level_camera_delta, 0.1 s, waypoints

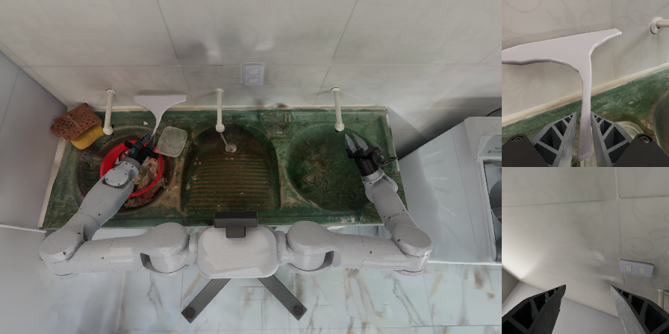R 367 917 423, -56 -44 70, -26 90 36, 41. L -405 1074 498, 29 28 91, 93 14 -34, 13. Camera 1205, 1 95 32, 100 -1 0

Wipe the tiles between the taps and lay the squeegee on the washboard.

R500501501501499499501 L577401503511499498487
